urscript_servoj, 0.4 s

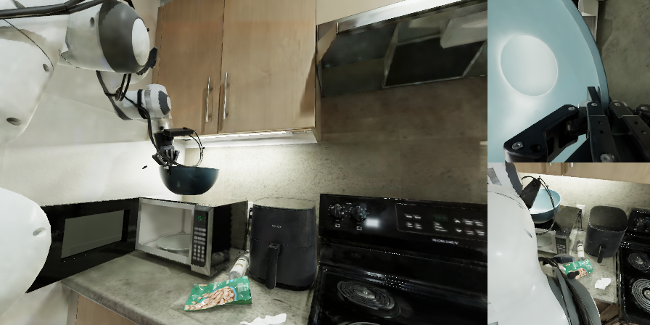R joints 16 14 15 -84 -14 112 -52, 632 302 409, 29 -3 -96, -95 6 -29, 6. Camera -25 -306 391, 92 38 8, 37 -93 4
servoj([0.2734, 0.2432, 0.2625, -1.4640, -0.2493, 1.9496, -0.9034])
rq_move(239)

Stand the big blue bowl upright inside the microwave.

servoj([0.2767, 0.0277, 0.2858, -1.7403, -0.2135, 2.0241, -0.8530])
rq_move(255)
